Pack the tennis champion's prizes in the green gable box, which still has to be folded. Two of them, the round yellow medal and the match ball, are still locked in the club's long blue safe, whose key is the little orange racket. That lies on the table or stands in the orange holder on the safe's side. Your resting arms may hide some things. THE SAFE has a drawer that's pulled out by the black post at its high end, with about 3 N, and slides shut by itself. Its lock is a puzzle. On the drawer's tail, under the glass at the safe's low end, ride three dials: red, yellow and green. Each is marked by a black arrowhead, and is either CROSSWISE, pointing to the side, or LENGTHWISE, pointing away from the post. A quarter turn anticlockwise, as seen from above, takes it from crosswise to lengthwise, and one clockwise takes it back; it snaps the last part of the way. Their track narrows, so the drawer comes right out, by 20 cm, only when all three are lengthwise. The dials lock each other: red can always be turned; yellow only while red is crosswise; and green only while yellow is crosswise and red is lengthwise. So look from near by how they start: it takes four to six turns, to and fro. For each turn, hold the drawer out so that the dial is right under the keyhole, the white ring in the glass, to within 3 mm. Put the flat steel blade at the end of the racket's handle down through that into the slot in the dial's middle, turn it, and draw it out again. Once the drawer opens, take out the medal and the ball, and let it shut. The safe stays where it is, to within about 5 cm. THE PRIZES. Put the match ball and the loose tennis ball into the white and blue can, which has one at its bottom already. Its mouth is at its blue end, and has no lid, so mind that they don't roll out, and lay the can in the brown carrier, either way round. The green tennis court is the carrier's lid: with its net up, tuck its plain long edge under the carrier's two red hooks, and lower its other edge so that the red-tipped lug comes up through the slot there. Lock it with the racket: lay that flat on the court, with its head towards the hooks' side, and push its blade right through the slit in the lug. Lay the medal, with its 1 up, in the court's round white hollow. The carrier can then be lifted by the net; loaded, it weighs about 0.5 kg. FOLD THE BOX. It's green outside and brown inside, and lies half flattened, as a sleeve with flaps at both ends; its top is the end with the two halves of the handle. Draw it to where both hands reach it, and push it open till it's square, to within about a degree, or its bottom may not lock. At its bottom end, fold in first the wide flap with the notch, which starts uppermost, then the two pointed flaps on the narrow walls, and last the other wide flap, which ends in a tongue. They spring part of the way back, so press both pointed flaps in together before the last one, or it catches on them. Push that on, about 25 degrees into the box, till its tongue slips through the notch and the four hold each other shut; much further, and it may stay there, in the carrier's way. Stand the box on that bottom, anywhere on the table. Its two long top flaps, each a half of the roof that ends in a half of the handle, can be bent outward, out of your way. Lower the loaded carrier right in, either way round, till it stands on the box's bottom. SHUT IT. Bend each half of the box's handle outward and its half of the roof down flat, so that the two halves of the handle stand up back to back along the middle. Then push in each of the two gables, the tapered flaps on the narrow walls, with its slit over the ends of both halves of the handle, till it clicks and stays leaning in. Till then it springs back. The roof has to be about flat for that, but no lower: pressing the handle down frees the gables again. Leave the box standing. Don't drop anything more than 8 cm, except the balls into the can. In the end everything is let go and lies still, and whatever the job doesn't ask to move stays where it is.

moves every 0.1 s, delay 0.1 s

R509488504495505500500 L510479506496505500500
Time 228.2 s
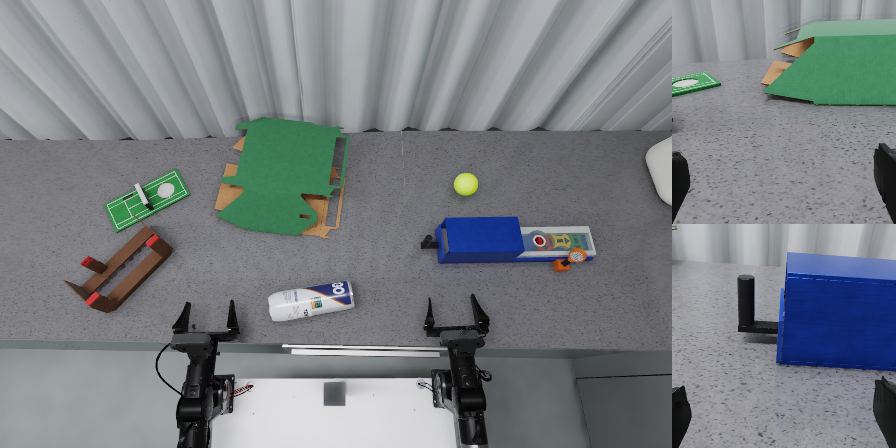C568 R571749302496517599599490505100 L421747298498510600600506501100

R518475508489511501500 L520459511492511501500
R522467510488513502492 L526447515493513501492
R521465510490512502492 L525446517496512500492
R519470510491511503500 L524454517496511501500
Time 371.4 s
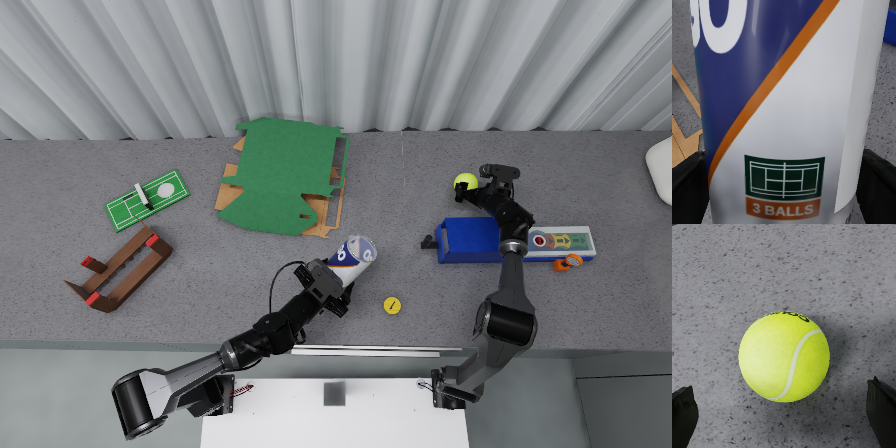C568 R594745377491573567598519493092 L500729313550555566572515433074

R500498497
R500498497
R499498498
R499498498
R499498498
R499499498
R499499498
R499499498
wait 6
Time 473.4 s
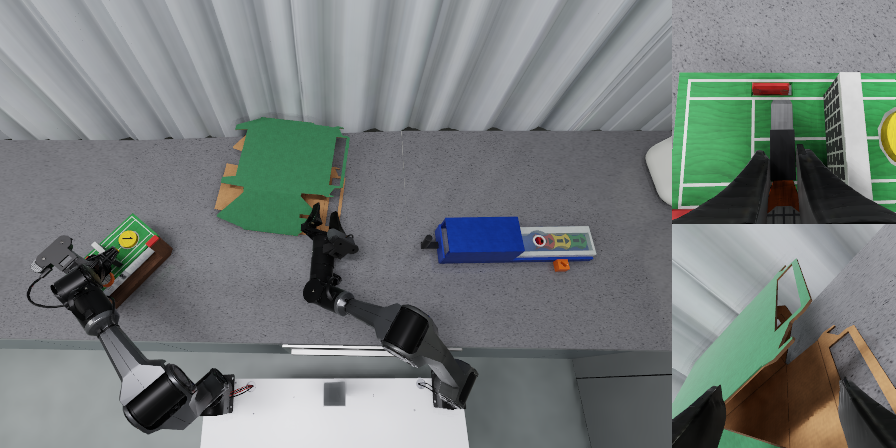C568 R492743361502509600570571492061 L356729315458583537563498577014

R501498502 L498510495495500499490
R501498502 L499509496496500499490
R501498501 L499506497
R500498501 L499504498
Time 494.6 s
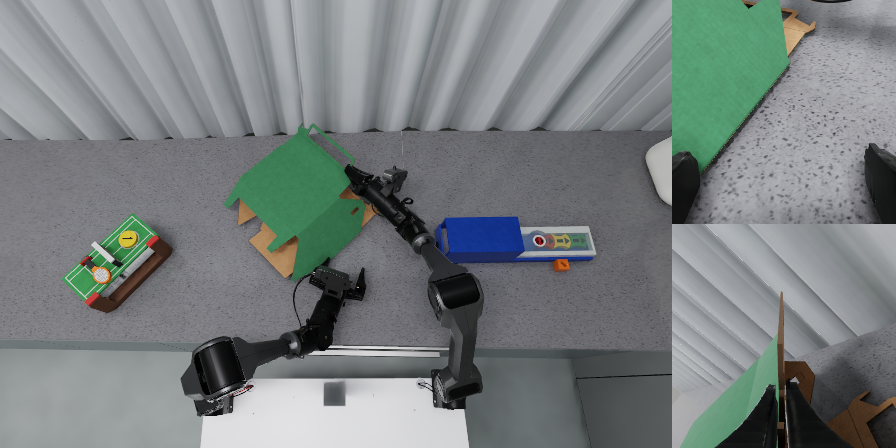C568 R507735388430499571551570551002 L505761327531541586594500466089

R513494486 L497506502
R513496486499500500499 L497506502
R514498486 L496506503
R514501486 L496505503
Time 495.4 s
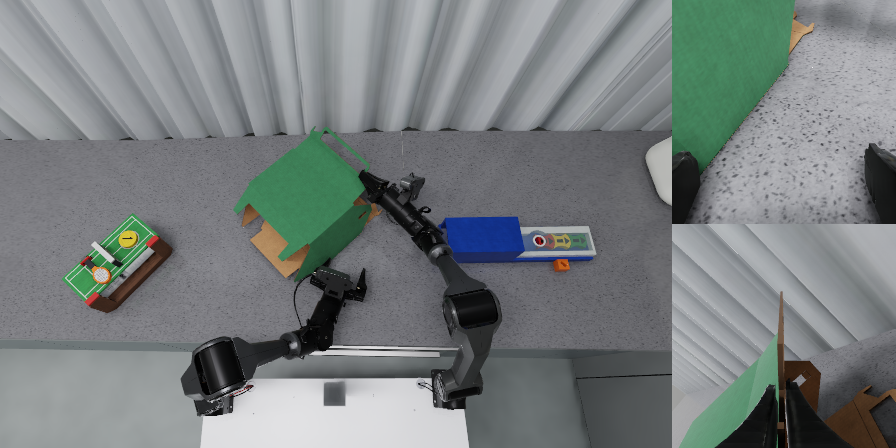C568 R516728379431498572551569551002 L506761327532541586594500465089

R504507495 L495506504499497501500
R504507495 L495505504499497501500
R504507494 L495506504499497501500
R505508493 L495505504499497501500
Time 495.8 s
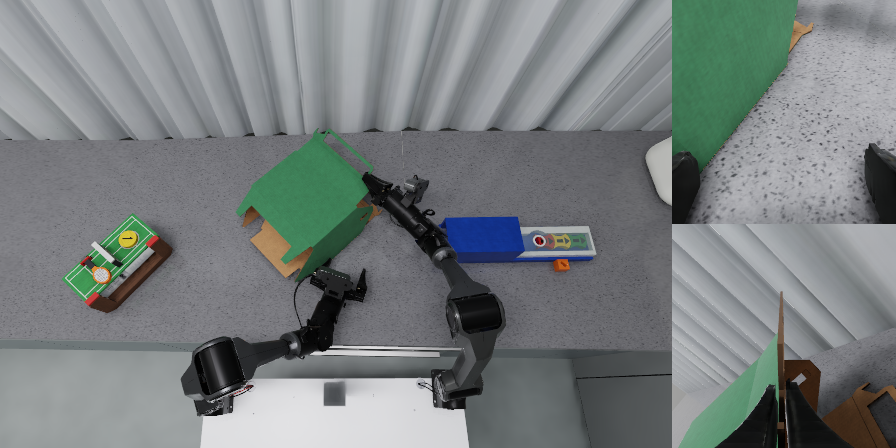C568 R518727377431498572551569551002 L506761327532541586594500465089

R504508493498498500499 L494505504499497501500
R502508496 L494505504499497501500
R500508498 L494505505499497500500
R499509500 L494505505499497500500
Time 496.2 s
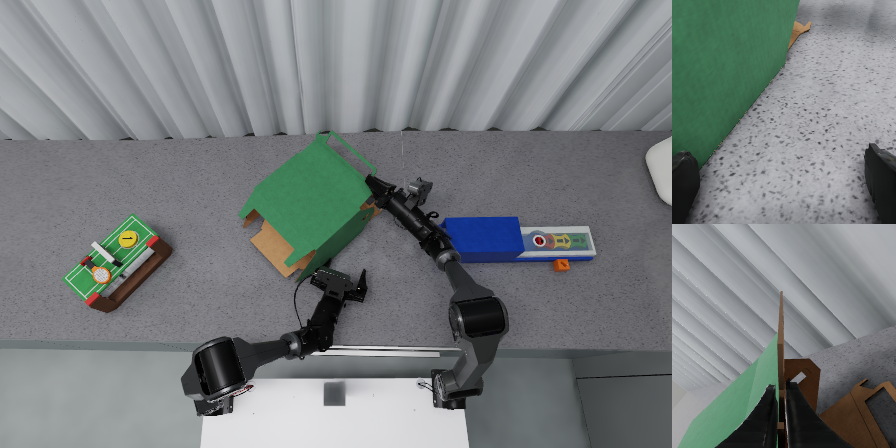C568 R520727375430498572551568552002 L506761326532541586594500465089

R499509500 L494505505499497500500
R498509500 L494506505499497501500
R498509500 L494505505499497501500
R498509500 L494505505499497501500
R498509500 L494506505499497501500
R498509500 L494505505499497501500
R498509500 L494505505499497501500
R498508500 L494505505499497501500
R498508500 L494505505499497501500
R498507501 L494505505499497501500
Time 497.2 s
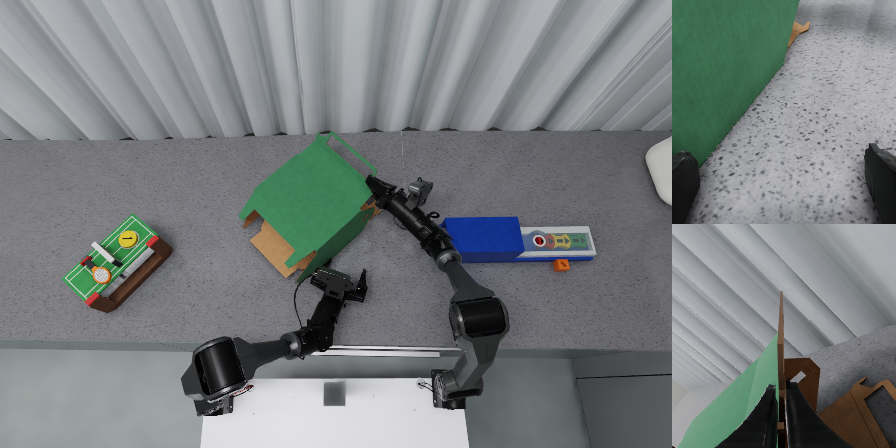C568 R520727375430498571551569552002 L506761326532541586594500465089

R498507501 L494504505499497501500
R499507501 L495503504
R499506501 L496502503
R499506501 L497501502
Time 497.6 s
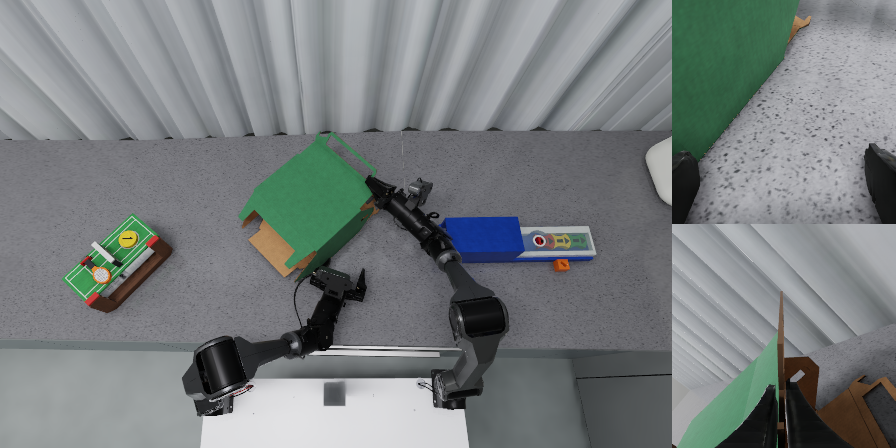C568 R520727375430498571550569552002 L506762327531542586594501466089

R499506501 L497500502
R499506501 L497500502
R499506501 L497500502
R499506501 L498500502
R499506501 L498500502
R499505501 L498499502
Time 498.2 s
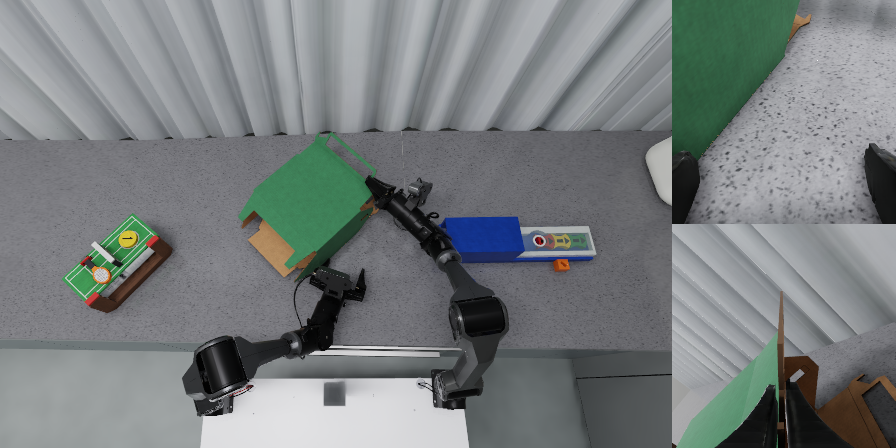C568 R520728375429498571550569552002 L505763327530542586594501466089

R500503501 L498499502
R500502501 L499499502
L499499502
L499499502
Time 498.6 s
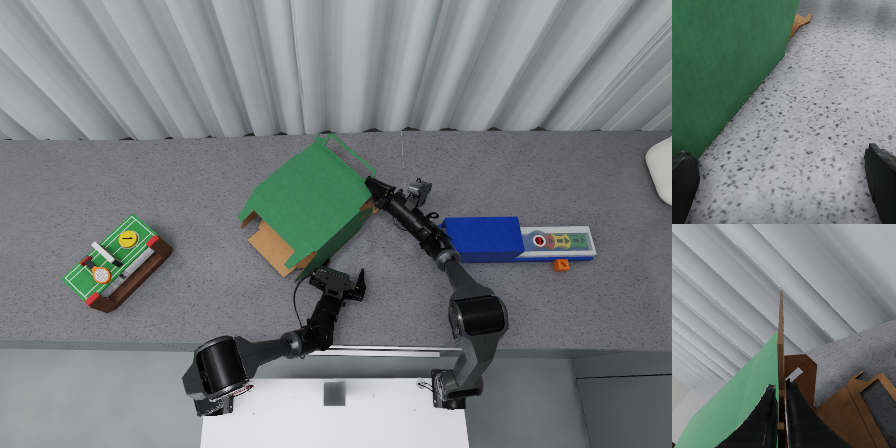C568 R520728375429498571550570552002 L505763327530542586594500467089

L499499502
L499499502
L499499502
L499499502
L499499502
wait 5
L496494487502502499500
L492490474503504499500
L485485465504505499500
L482481461506507498500
L485483465505508497500
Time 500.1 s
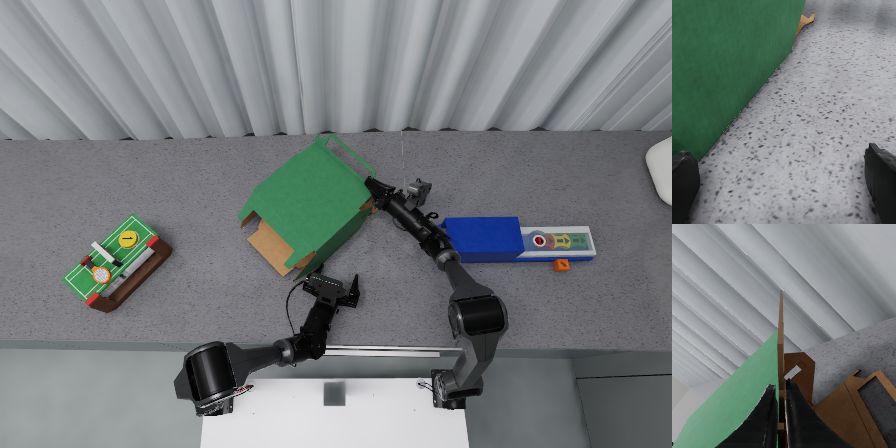C568 R520729375429499571550570551002 L500760321531540587594502466089

R500497500503500498499 L482485467505508497500
R499496499505500496499 L481484467506510497500
R499494499507501494499 L478483466507511497500
R499494499506501495499 L486489475506508498500
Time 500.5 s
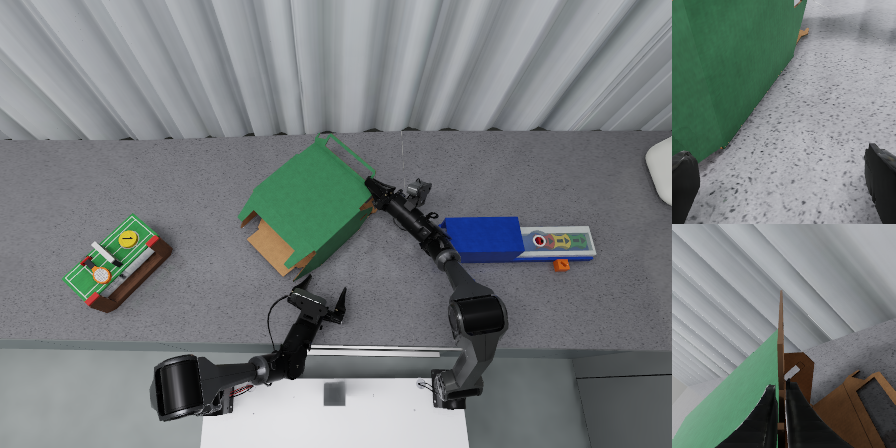C568 R520729375429499571552568553002 L492754312538534586592501460089

R499493499506501495499 L484489481506508499500
R499491499507500494499 L478486484506509499500
R499489498508500494499 L473484484507510499500
R499488498508500494499 L474487495506508499500
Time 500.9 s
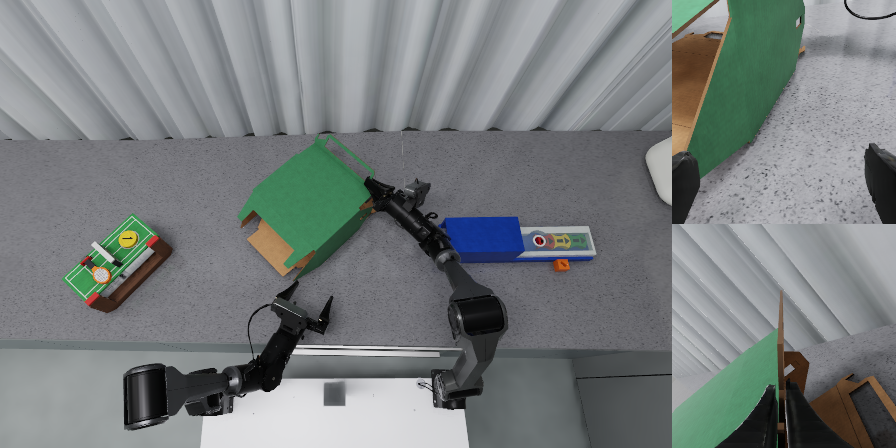C568 R519729375429500571555562556002 L483748306544526586589499454089

R499487498508501494499 L478491506504506500500
R499487498508501494499 L481494512503505501500
R499488498508500494499 L482495513502506501500
R499488498508500494499 L483495515501506501500
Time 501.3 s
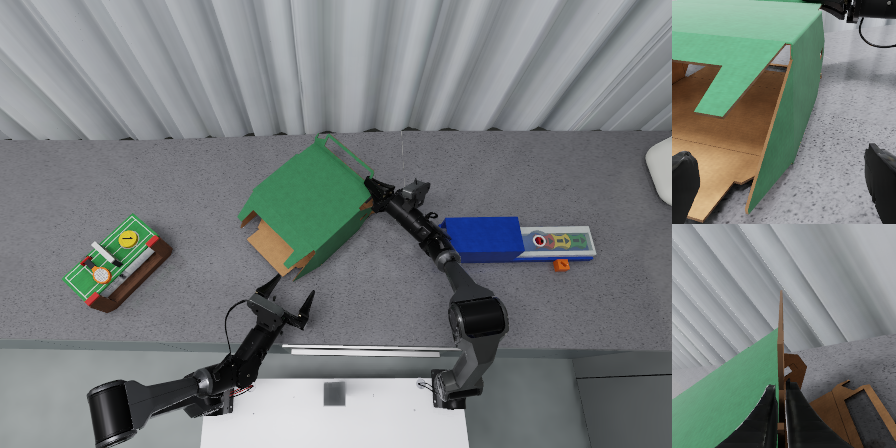C568 R519728374429500571559555559002 L473742310547519586588499453089

R498488498508500494499 L484496517501506500500
R498488498508500494499 L485496518500505499500
R498488498508500494499 L485496519500504498500
R498488498508500494499 L483496520499503497500
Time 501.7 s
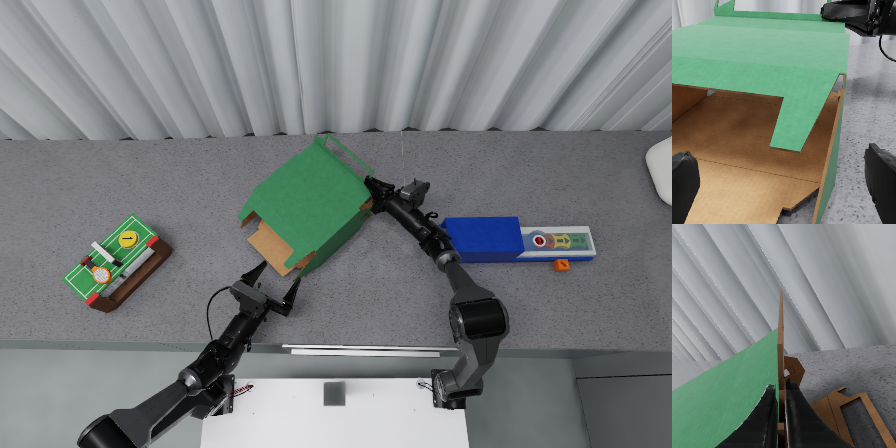C568 R519727374429500570562548562002 L464738317549515586587499451089

R498489498508500495499 L484494520499503497500
R498490498506500496499 L491496515498503497500
R498490499506500496499 L493496514499502496500
R499490499505500497499 L493496514499501495500
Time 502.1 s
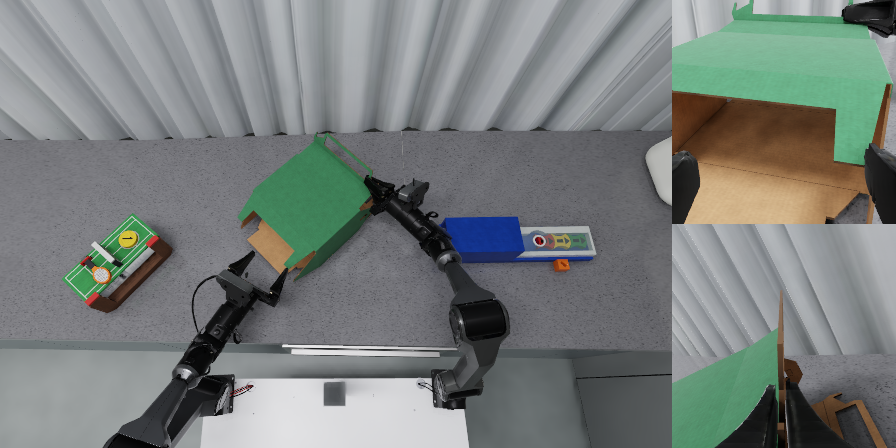C568 R519726374429500570564542565002 L458737322550515585586501450089

R499491499505501497499 L491495515499500494500
R499491499505501497499 L492496514498500494500
R499491499504500498499 L494497512498500494500
R498490498506500496499 L499500507498500496500
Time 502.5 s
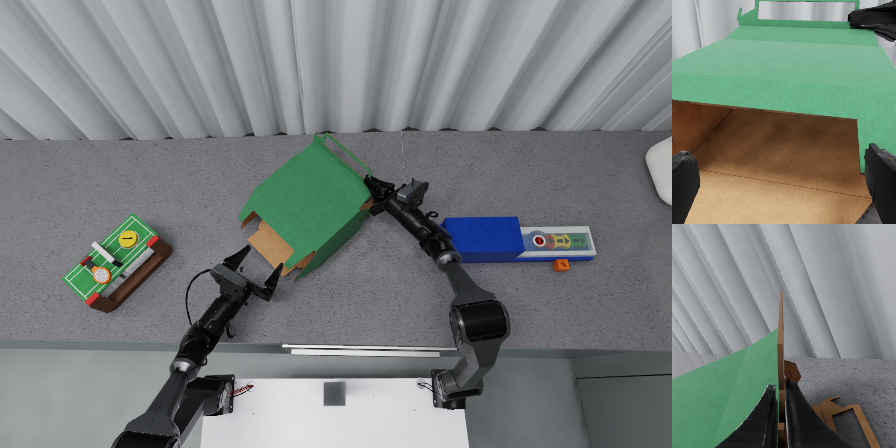C568 R519725374429500570565538566002 L455735326551513585586501448089

R497489497508501494499 L502502503498501498500
R497489497509500493499 L502503503498500498500
R497489496509500492499 L503504501498501499500
R496489496510500492499 L503504501498501499500
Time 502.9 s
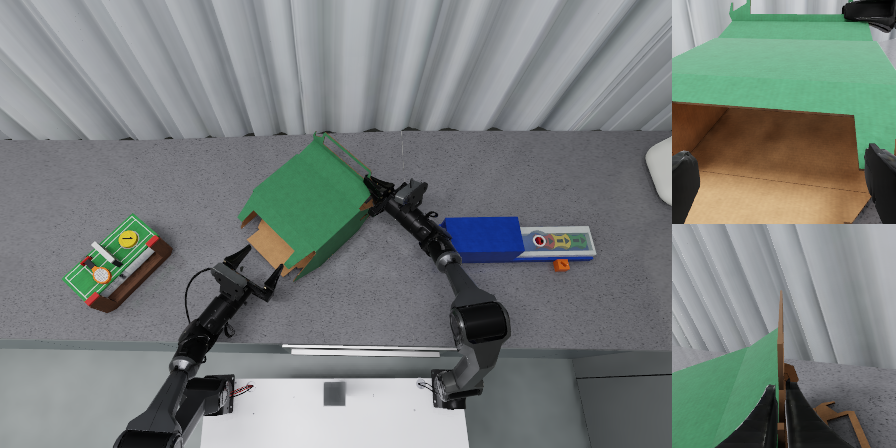C568 R518724373429500570567530568002 L455736325553514583584503446089

R496490496509500493499 L502503501
R497491497506500496499 L501501502498499497500
R498493498504500498499 L499500504498498496500
R498494499 L499500504497497495500
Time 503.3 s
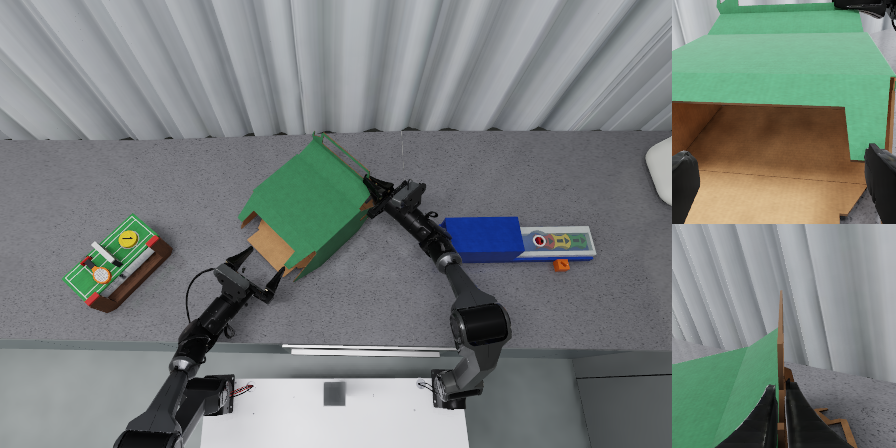C568 R518723373429499570568521570002 L456737324555516582582506443089

R498494499 L498501505497497495500
R498494499 L498501505497497495500
R498494499 L497501505497497495500
R498494499 L498501505497497495500
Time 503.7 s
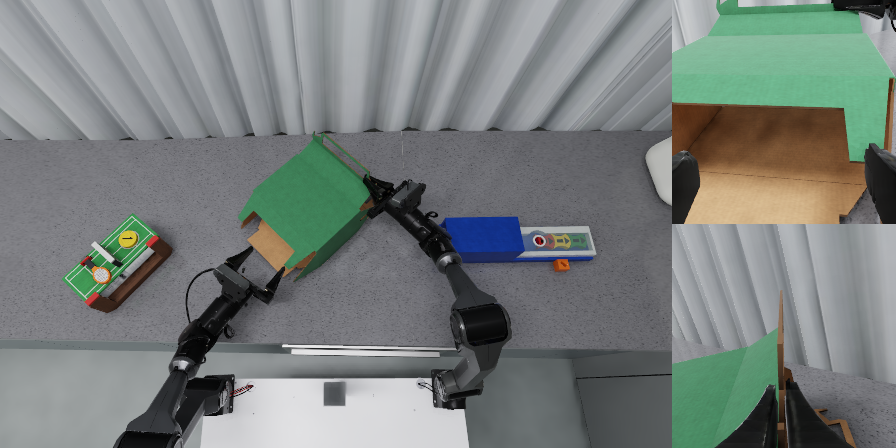C568 R518723372429499570568520570002 L456737324555516582582506443089

R499494499 L498501505497497495500
R499495499 L498501505497497495500
R500496499 L498501505497497495500
R500495499 L498501505497497495500
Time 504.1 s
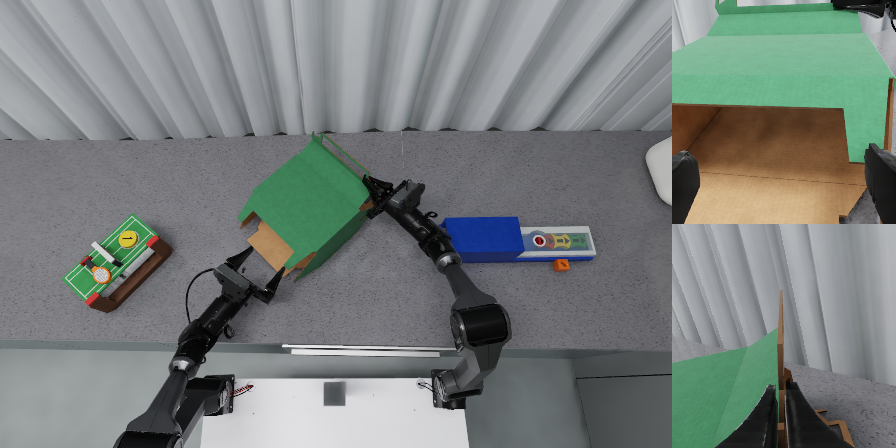C568 R517722372428499570569519570002 L456737324555516582582506443089

R500496500 L498501505497497495500
R500496500 L498501505497497495500
R500496500 L497501505497497495500
R500496500 L498501505497497496500
R500496500 L499502504497498497500
R500496500 L499503503498499497500
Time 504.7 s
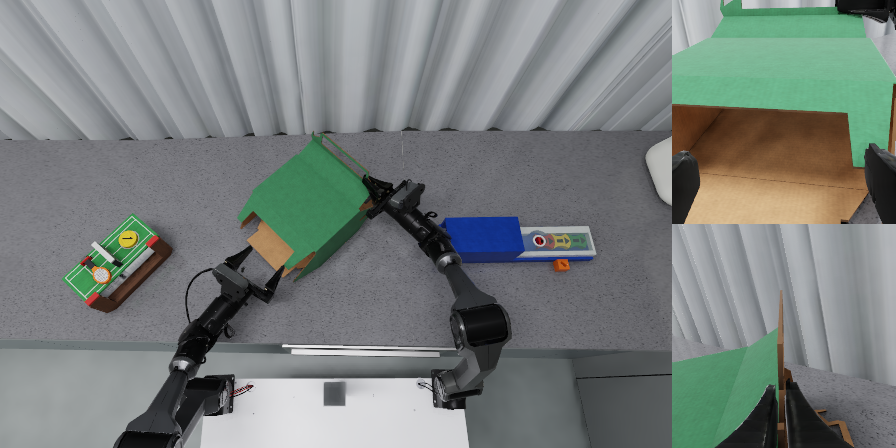C568 R517722372428499570569519570002 L456736325554515583583504445089

R500496500 L499503503498499497500
R500496500 L499502503498499498500
R501497500 L500501503498499498500
R501498500 L499501503498499498500
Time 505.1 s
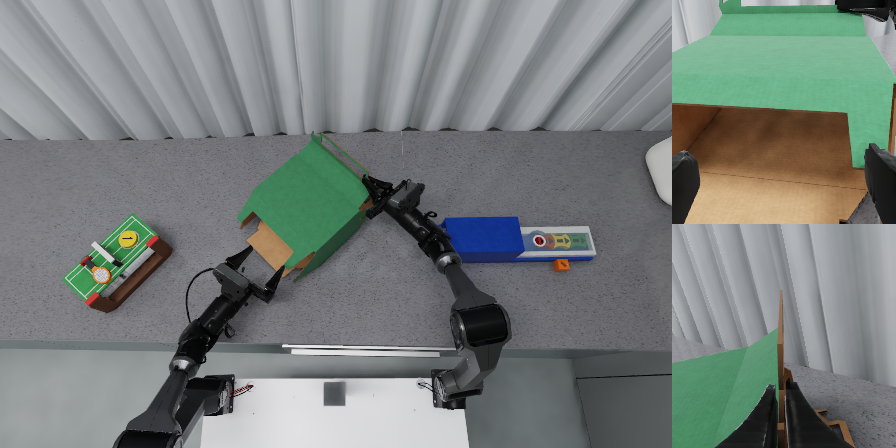C568 R517722372428499570568519571002 L456736325554515582583504444089

R501498500 L499501503498499498500
R501498500 L499501503498499498500
R501498500 L499501503
R501497500 L499501503
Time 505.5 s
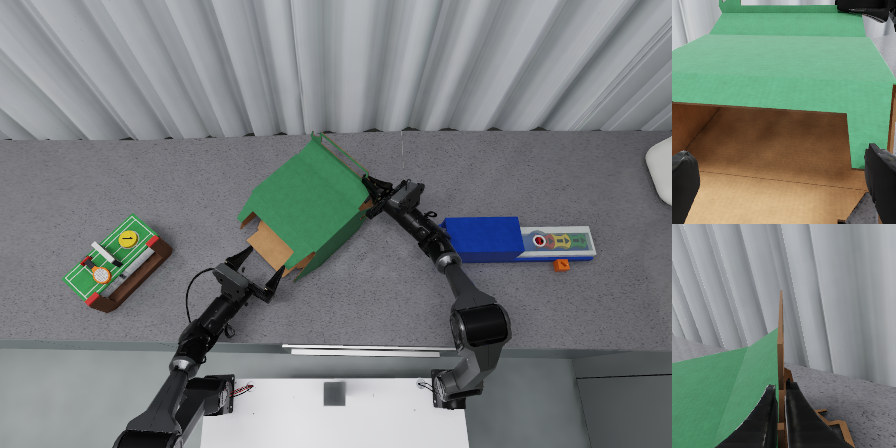C568 R517722372428499570568519571002 L456736325555515582583503444089

R501498500 L499501503
R501498500 L499501503
R501497500 L499501503
R501498500 L499501503
R501498500 L492498516497499499500
R501497500 L486496530495499500500
R501498500 L484495534494499500500
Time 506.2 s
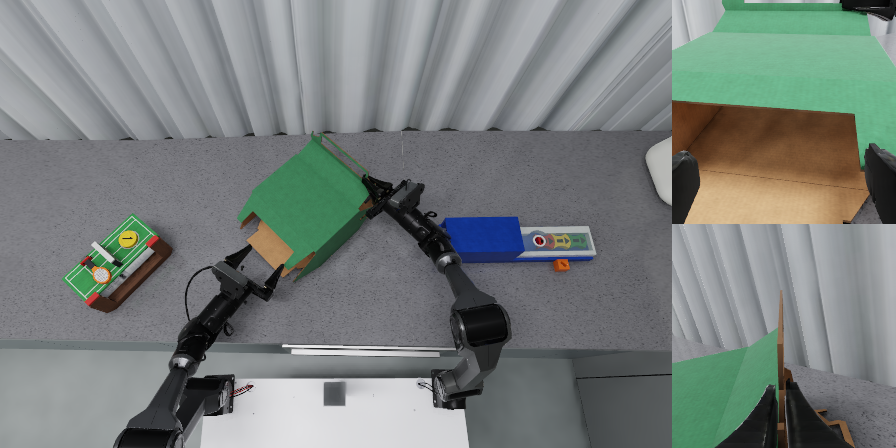C568 R517722372428499570568519571002 L455736327554517583584502445089

R501498500 L484493535494501500500
R501497500 L483492536495501501500
R501497500 L484492532495501501500
R501498500 L489500529496501501500
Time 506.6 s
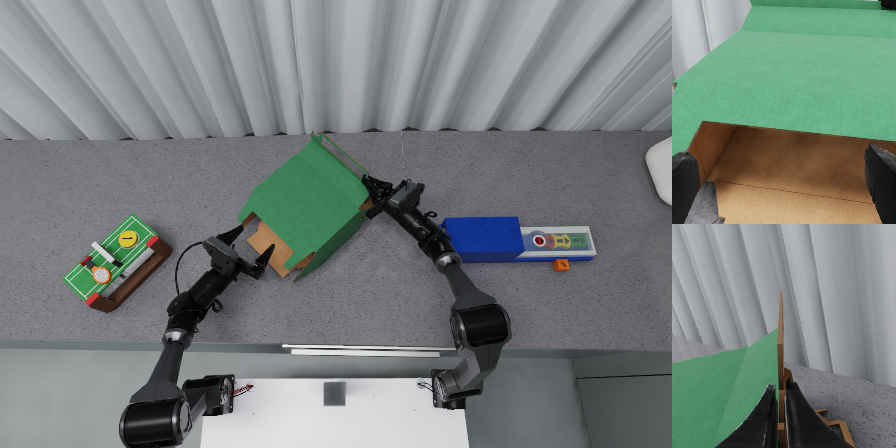C568 R517722372428499570568519571002 L449734339554523581583501444089

R501498500 L494508527496501501500
R501497500 L501516522
R501498500 L506521516499500500500
R501498500 L511521513
